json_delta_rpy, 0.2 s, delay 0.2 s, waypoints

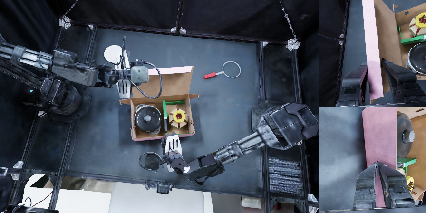R -136 18 63, 52 43 -74, 78 12 62, 0. L 70 120 233, 44 -54 -72, -89 -15 -43, 27. Camera -243 30 897, 29 2 -96, 10 -99 1

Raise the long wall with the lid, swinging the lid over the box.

{"right": {"position": {"x": -0.9, "y": -0.1, "z": -0.5}, "rotation": {"roll": 0.0, "pitch": -0.2, "yaw": -0.1}}, "left": {"position": {"x": -21.7, "y": -9.1, "z": -2.1}, "rotation": {"roll": 2.6, "pitch": -11.6, "yaw": -0.8}, "grip": 0.40}}
